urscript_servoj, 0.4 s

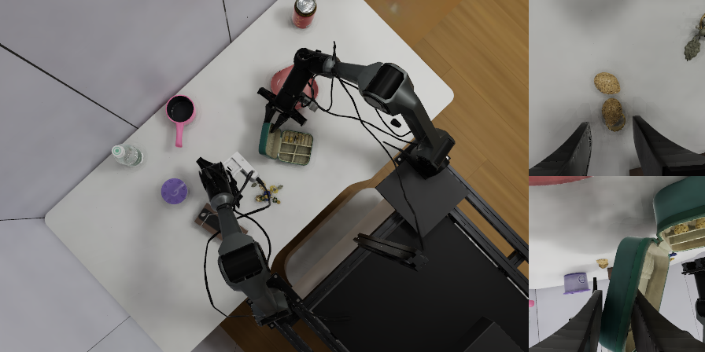R joints 12 132 -85 63 69 62, 366 -43 75, -20 82 -54, -98 -13 17, 23. L joints -21 117 -74 1 50 65, 352 168 41, 1 -1 -100, -100 -5 -1, 36. Camera 216 134 1436, 4 -5 -100, -69 -72 0
servoj([0.2124, 2.2966, -1.4792, 1.1039, 1.2109, 1.0779]) # right
rq_move(200) # right
servoj([-0.3600, 2.0401, -1.2865, 0.0219, 0.8798, 1.1393]) # left
rq_move(168) # left

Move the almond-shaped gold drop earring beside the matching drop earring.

rq_move(204) # right
servoj([-0.3602, 2.0421, -1.2844, 0.0367, 0.8842, 1.1336]) # left
rq_move(167) # left
